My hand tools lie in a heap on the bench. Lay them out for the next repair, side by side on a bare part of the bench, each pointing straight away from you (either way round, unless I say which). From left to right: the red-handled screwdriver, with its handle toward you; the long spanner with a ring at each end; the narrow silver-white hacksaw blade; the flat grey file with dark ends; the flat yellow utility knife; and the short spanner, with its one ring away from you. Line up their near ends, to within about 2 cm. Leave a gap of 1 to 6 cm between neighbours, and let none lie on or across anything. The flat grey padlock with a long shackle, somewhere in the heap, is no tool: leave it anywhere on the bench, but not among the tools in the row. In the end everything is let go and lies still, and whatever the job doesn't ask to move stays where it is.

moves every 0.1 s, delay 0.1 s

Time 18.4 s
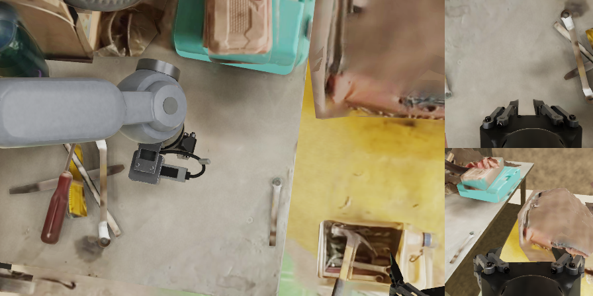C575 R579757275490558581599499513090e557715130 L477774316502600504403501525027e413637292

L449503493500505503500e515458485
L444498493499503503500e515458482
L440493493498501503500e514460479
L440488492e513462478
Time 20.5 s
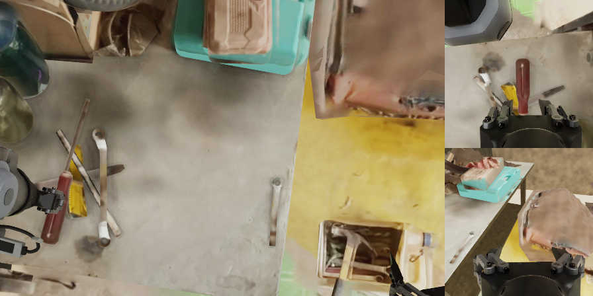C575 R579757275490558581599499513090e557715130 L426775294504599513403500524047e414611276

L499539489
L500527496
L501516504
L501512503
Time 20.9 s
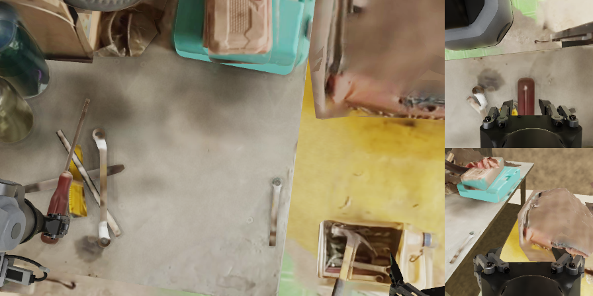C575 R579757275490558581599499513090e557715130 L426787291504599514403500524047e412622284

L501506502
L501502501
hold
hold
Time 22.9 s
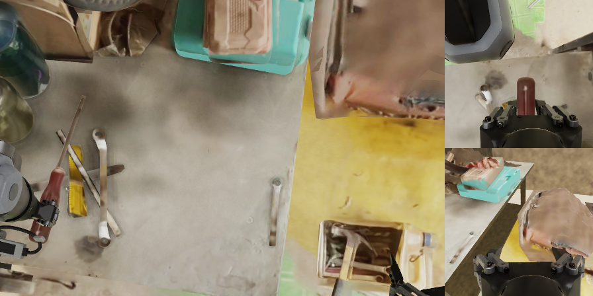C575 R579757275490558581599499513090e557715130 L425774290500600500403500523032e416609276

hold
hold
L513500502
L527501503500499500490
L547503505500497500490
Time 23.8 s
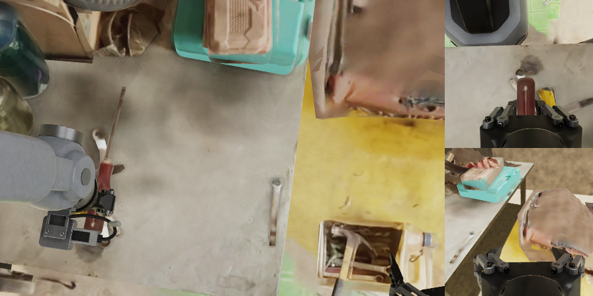C575 R579757275490558581599499513090e557715130 L455775294500600500401500513032e423616283

L546531507e512542529
L523533502e493544526
L511528500
L502519499
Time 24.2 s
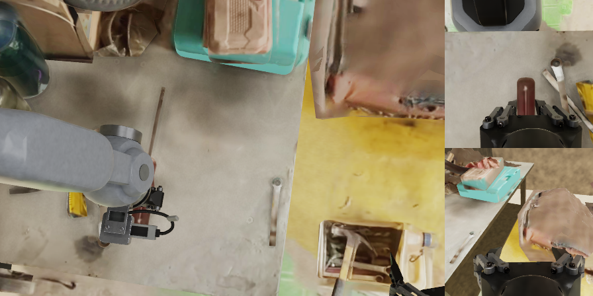C575 R579757275490558581599499513090e557715130 L466786296500600500401500513032e426628291

L500513500e488519507
L500507501e486513504
L501503500
hold
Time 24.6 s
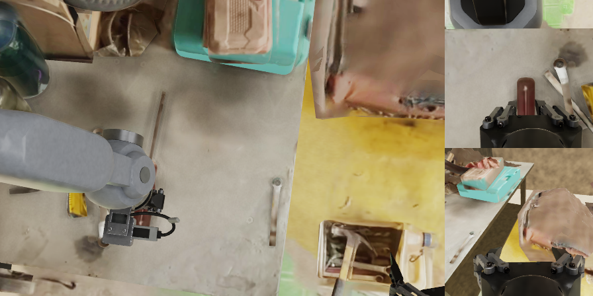C575 R579757275490558581599499513090e557715130 L466789296500600500401500513032e424633293

hold
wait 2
L500501500500499500516
L500501500500499500516
L500500499500499500514
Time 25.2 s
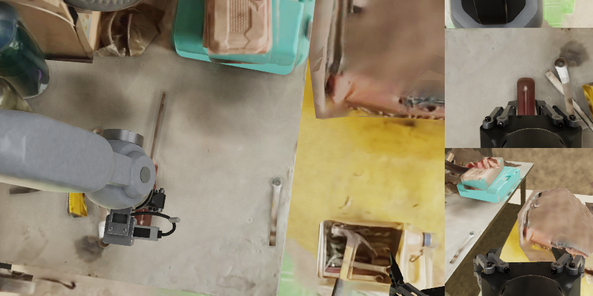C575 R579757275490558581599499513090e557715130 L466789296500600500401500513042e424633293

L500500499500500500505
hold
hold
hold
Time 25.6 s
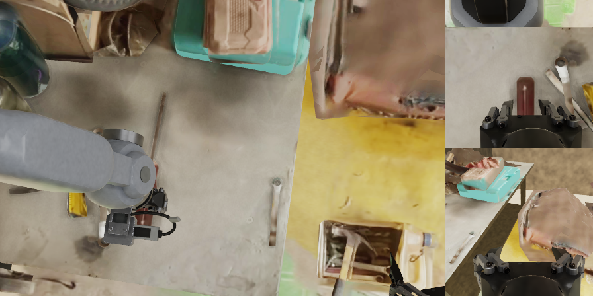C575 R579757275490558581599499513090e557715130 L466789296500600500401500513047e423632292

L500487499
L500474499
L504462520
L506458537e483479486
L509463556e487488491
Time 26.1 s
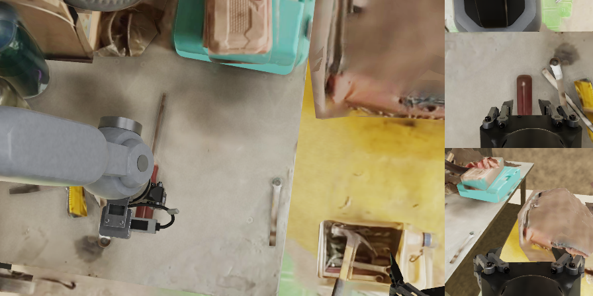C575 R579757275490558581599499513090e557715130 L466777302499600499401500514047e421626289

L511470560
L508479549
L506485538
L502493517
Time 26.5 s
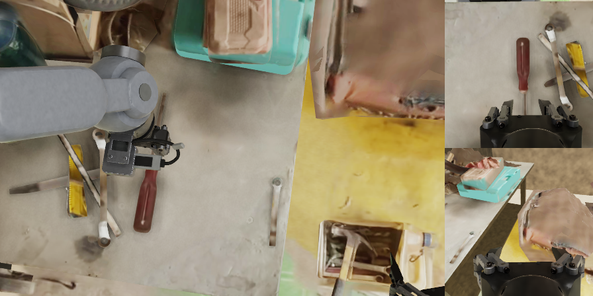C575 R579757275490558581599499513090e557715130 L469768320500600499401500513047e419624287

L501497507e497503501
hold
hold
hold
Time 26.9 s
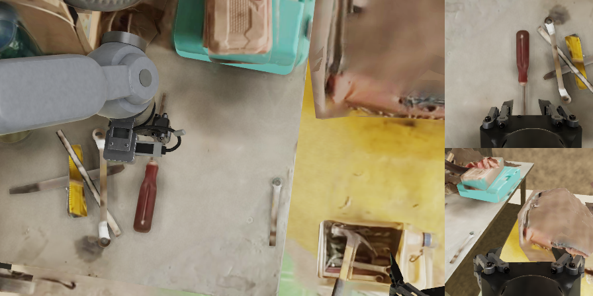C575 R579757275490558581599499513090e557715130 L469767322500600500401500513047e418624287

hold
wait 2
L488505498500498500483
L476510495500496500483
L457518490499491500487
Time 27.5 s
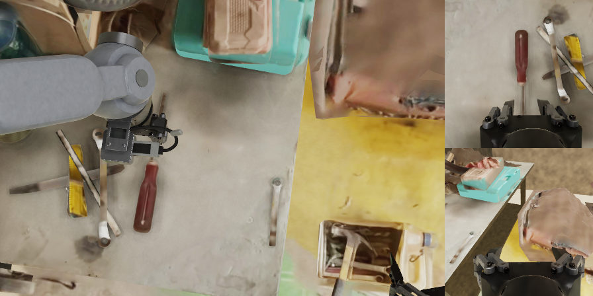C575 R579757275490558581599499513090e557715130 L465768321501600500401500510033e415625287

L446523487499487500500
L452535488499488501500
L466543489499492500500
L484538492499497500500
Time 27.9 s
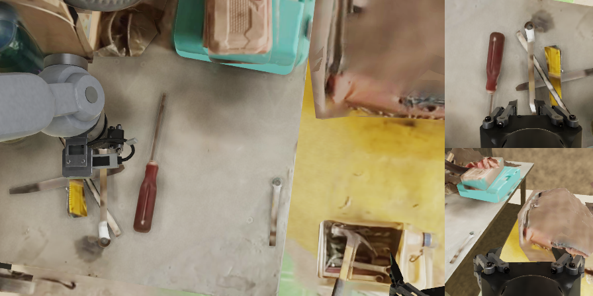C575 R579757275490558581599499513090e557715130 L449781317501600500400501496030e406630287

L492530497
L500518500
L500512501
L501505502
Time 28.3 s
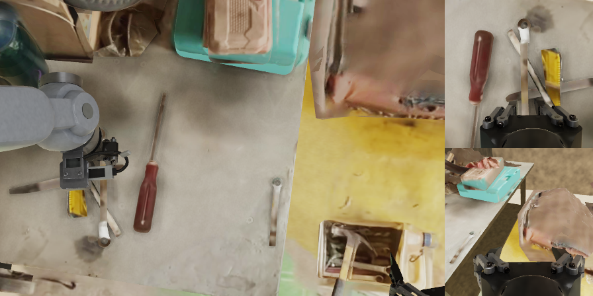C575 R579757275490558581599499513090e557715130 L446789316500600499400500495030e406637290

L501502501
hold
hold
hold
L501500501500500500471
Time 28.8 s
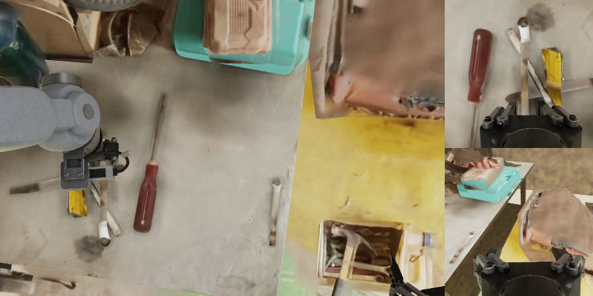C575 R579757275490558581599499513090e557715130 L446790316500600499400500495030e406637290

L501500500500500500471
L500500500500499500481
L500500500500499500489
L500500500500500500489
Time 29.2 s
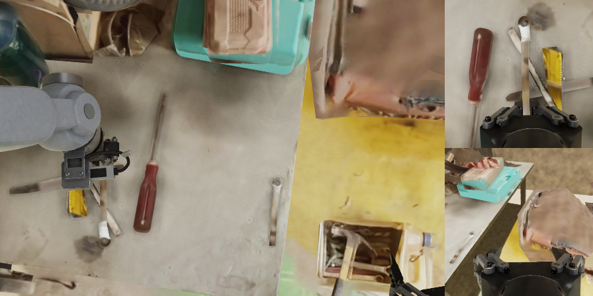C575 R579757275490558581599499513090e557715130 L446790317500600500400500495012e406637290

L500500500500500500489
L500492500
L500485500
L500471500
L500462499
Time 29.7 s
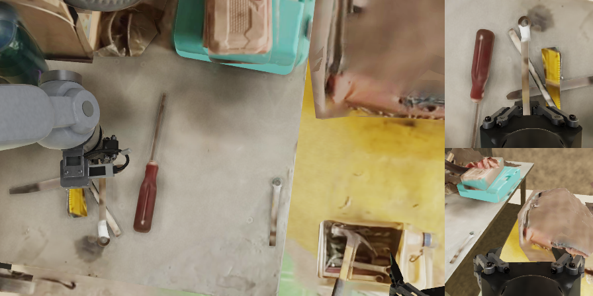C575 R579757275490558581599499513090e557715130 L446785317500600499400500495012e405633288

L500464500
L500472500
L499485499
L499494500
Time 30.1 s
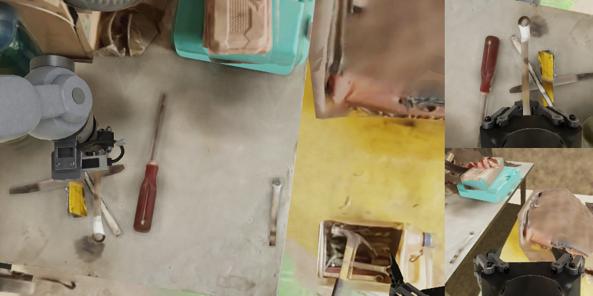C575 R579757275490558581599499513090e557715130 L447774317500600500400500495012e403626284

L499499498
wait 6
L512501501500501500490
L524502503500503500490
L544503506501506499490
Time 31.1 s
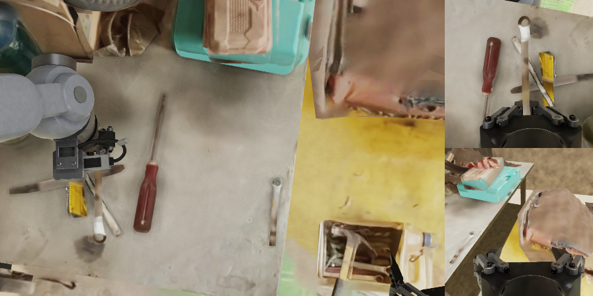C575 R579757275490558581599499513090e557715130 L451774317500600499400500496012e407626285

L555504508501508500490
L564504508500510500490
L566505509500511499490
L553518508500507499490
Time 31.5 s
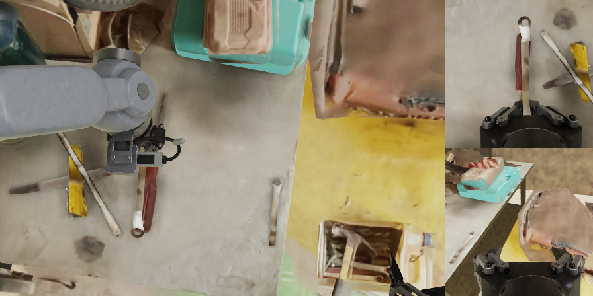C575 R579757275490558581599499513090e557715130 L474775320500600499400500509012e421631291

L538530505500504500490
L517531502e506536514
L507524502e491532510
L503517502
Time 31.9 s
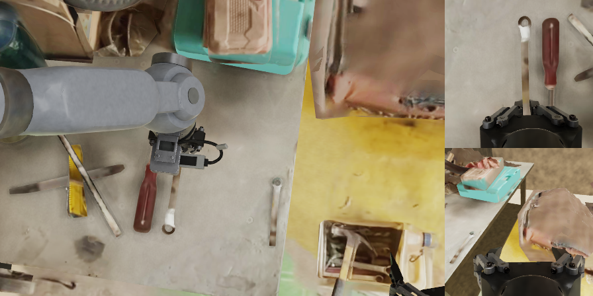C575 R579757275490558581599499513090e557715130 L482786321499600499401500513012e429640296

L504511500
L503505501
L502502501e494507501
L502501502e494506501
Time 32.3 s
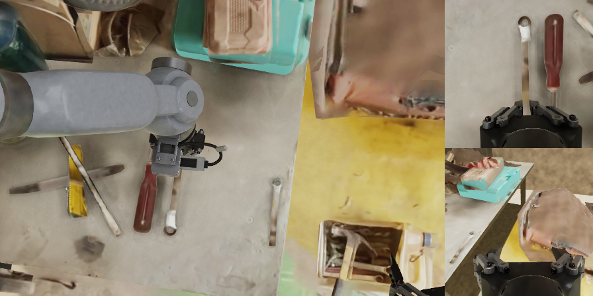C575 R579757275490558581599499513090e557715130 L482788321500600499401500513012e428645298

L503501501
L503500501
hold
hold
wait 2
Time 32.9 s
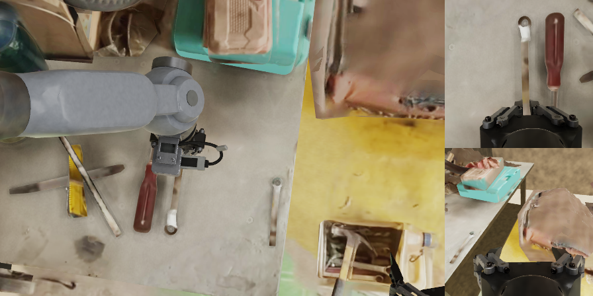C575 R579757275490558581599499513090e557715130 L483788321500600499401500513012e427646298

hold
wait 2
L500500500500500500516
L500500500500500500516
L500500500500500500514
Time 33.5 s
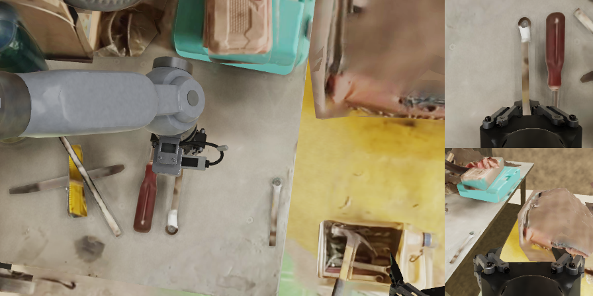C575 R579757275490558581599499513090e557715130 L483788321500600499401500513023e427646298

hold
hold
hold
hold
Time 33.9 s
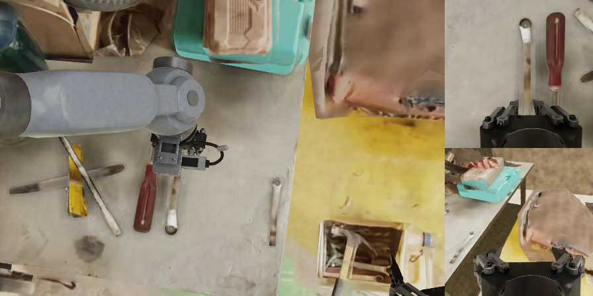C575 R579757275490558581599499513090e557715130 L483788321500600499401500513027e426644297

L499488500
L499476500
L501459500
L501451499e481473488
L502458500e481479489
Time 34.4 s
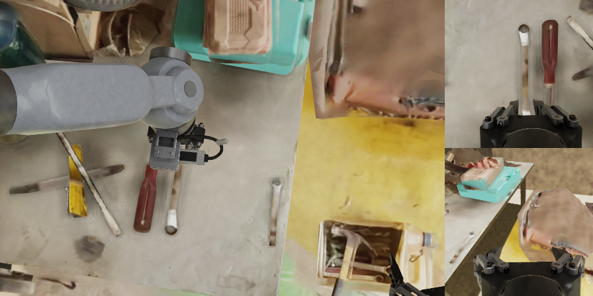C575 R579757275490558581599499513090e557715130 L482775322499600499401499513027e423638295

L502469499
L501484498
L501494499
L500499498
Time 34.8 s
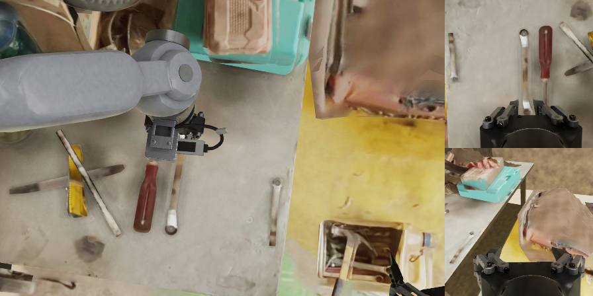C575 R579757275490558581599499513090e557715130 L483767322500600500401500513027e420634293

L500500498
L500500498
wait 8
L496500496500498500500e499496498
L486502487498495500500e501486494
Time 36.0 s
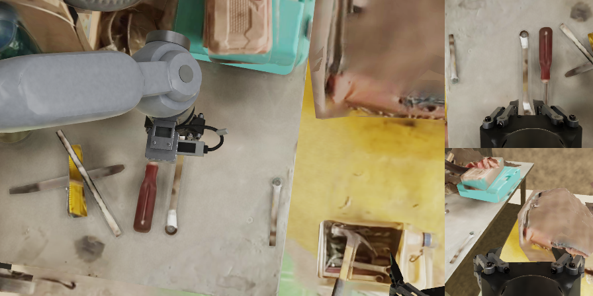C575 R579757275490558581599499513090e557715130 L483767321500600499401500512027e420631292

L471505477496489501500e504474488
L455505472496483502500e507465483
L442502472497478503500e508459477
L433497478499474503500e508457473
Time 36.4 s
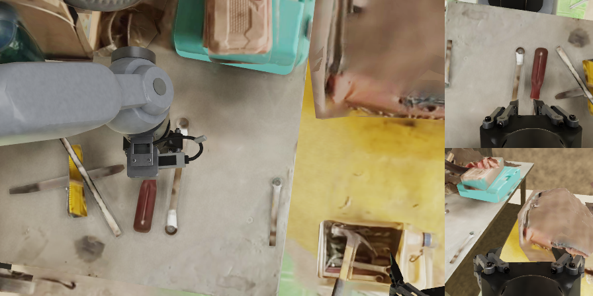C575 R579757275490558581599499513090e557715130 L469768310502600493401501489027e422621286

L432491485502472503500e508459470
L435488491505473503500e506464471
L447488495505478502500e505472475
L464491497504486502500e503483484
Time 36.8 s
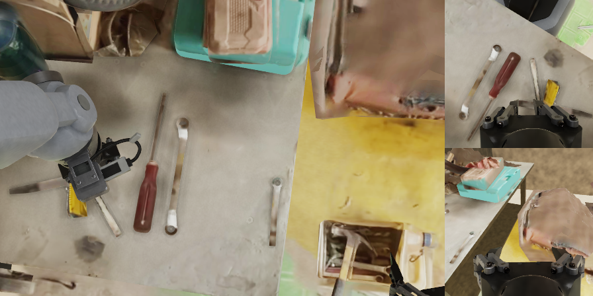C575 R579757275490558581599499513090e557715130 L447764305502600498411501454027e424608276

L483496500502494502500e502493493
L495499500
hold
hold
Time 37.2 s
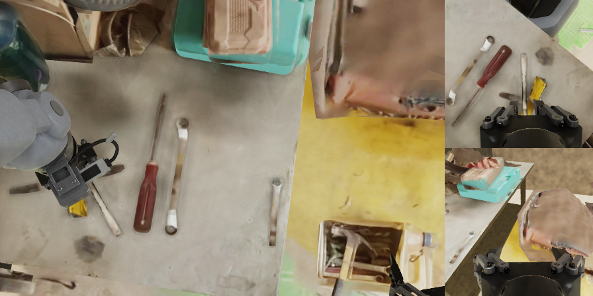C575 R579757275490558581599499513090e557715130 L442763305500600500414500449027e425605274

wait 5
L503509495502500501500
L507517488504500502500
L514532474507500504500e498523521
L516541468510500506500e500537532
L515546471505501503500
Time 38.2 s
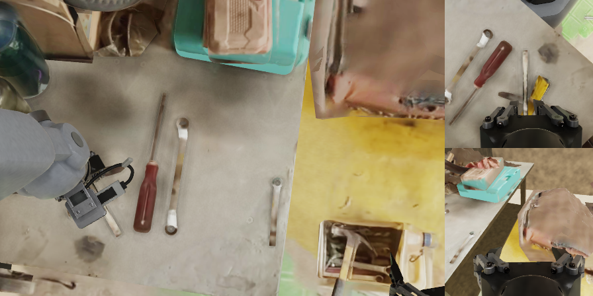C575 R579757275490558581599499513090e557715130 L445774301493599514415501448027e427612280

L508546482501502501500
L501534497e490539523
L500523499e482530515
L501514501
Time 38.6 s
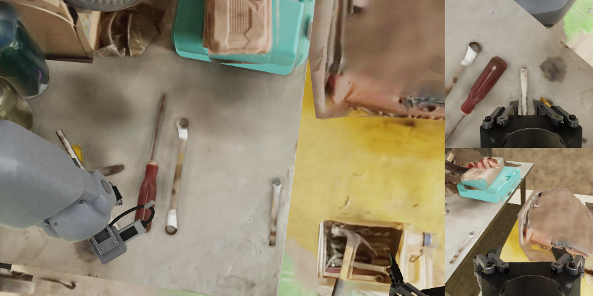C575 R579757275490558581599499513090e557715130 L446787297492599515414501449027e427626290

L501511500
L502505501
L502502501e493505502
Le493504501
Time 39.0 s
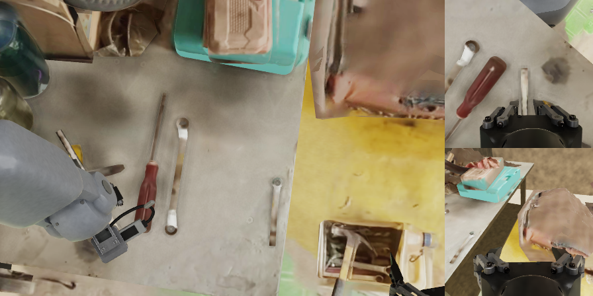C575 R579757275490558581599499513090e557715130 L446790298492599515414501449027e424630292

hold
hold
hold
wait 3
L500500500500500500474
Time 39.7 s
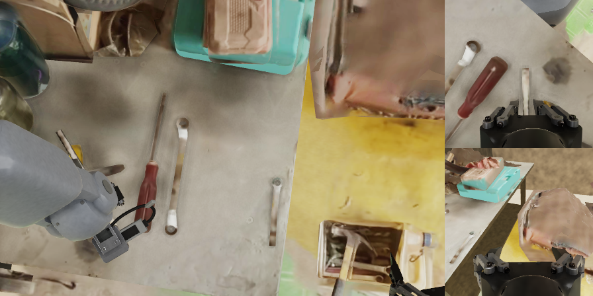C575 R579757275490558581599499513090e557715130 L447790297493599515414501449027e423630292

L500500500500500500474
L500500500500500500483
L500500500500500500490
L500500500500500500490
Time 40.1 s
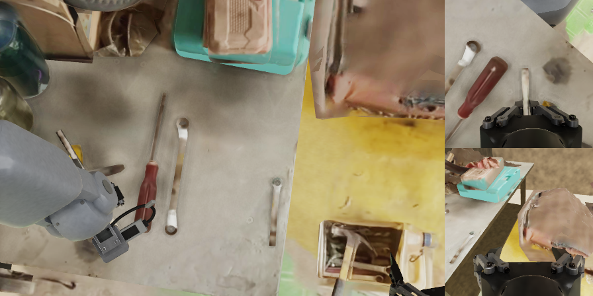C575 R579757275490558581599499513090e557715130 L447790297493599515414501449012e422629291

L500500500500500500490
L500493498
L501485497
L502471497495500497490
L503462496489500494490
L500464503491499494490e469471474
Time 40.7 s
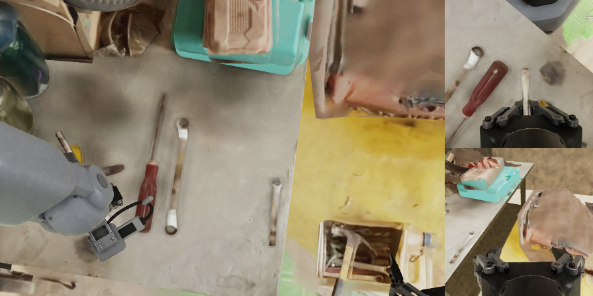C575 R579757275490558581599499513090e557715130 L448781294497600505414500450012e418623287

L500471506494499496490e474481479
L500484503497500498490
L501493504
hold
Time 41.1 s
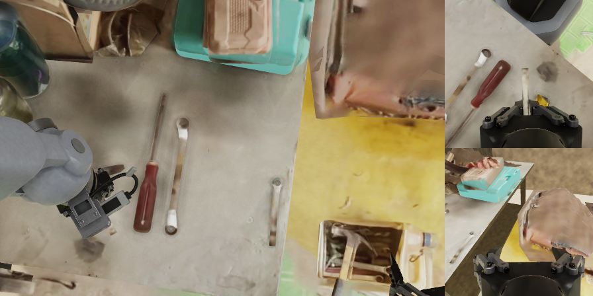C575 R579757275490558581599499513090e557715130 L447774296500600500414500449012e412616281

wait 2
L512500500499503499490
L524501500499506500490
L542503501500514500490
L554504500500521500490
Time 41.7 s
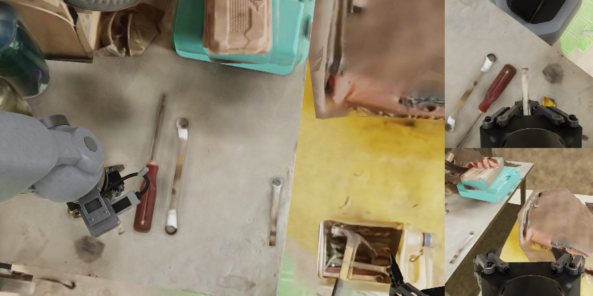C575 R579757275490558581599499513090e557715130 L456774296500600500409500458012e418618283

L562504500500527499490
L565504501500530499490e531519516
L564507501500528500490e527526517
L566510501500525499490
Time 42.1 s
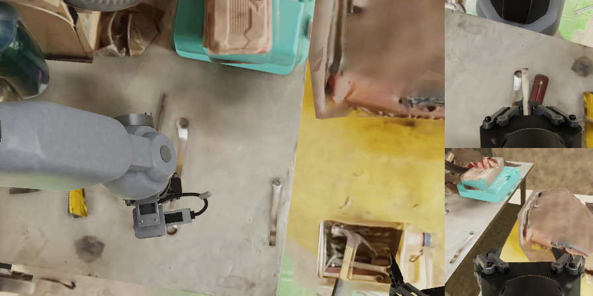C575 R579757275490558581599499513090e557715130 L480776297500600500400500496012e432624289

L545525500500516499490
L523539501500507499490e511546520
L506537499e493546519
L504526497
